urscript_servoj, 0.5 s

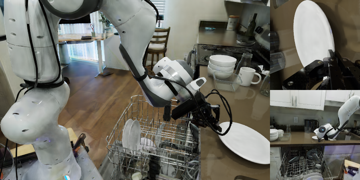R joints -37 8 16 -133 -95 146 34, 539 -283 42, 33 -69 -64, -30 57 -77, 6. Camera -30 -507 493, 52 71 -48, 81 -59 1
servoj([-0.6469, 0.1400, 0.2796, -2.3286, -1.6498, 2.5558, 0.6006])
rq_move(239)

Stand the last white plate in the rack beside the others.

servoj([-0.5869, -0.1650, 0.3194, -2.4522, -1.0457, 2.5770, 0.0993])
rq_move(254)
